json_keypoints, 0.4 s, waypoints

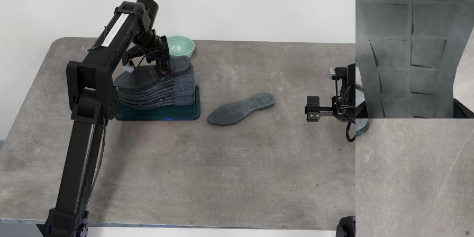R 329 -312 161, 64 -1 -77, -2 -100 -1, 87. L 525 105 144, 28 -41 -87, 96 17 23, 53. Camera -318 63 822, 68 1 -73, 2 -100 0
{"right": {"points": [251.4, -310.8, 252.7, 329.5, -258.1, 161.2, 327.5, -365.0, 160.4]}, "left": {"points": [491.5, 153.7, 247.8, 560.2, 111.2, 152.0, 490.7, 99.0, 135.1]}}

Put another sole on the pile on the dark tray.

{"right": {"points": [251.2, -310.7, 252.9, 329.3, -257.7, 161.3, 327.4, -365.0, 160.6]}, "left": {"points": [492.3, 153.4, 247.3, 544.6, 107.4, 147.8, 508.4, 101.1, 138.9]}}
